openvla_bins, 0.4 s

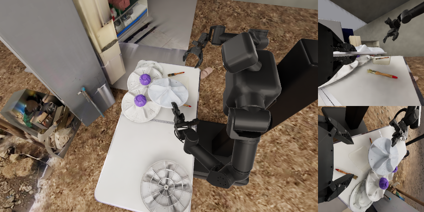R 229 -317 1301, -43 80 42, -74 -58 34, 108. L 102 -13 1165, -26 -76 60, -10 63 77, 14. Camera 1127, 0 -51 -86

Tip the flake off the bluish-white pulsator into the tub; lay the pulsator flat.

128 128 128 128 128 128 255 133 112 116 103 113 137 0
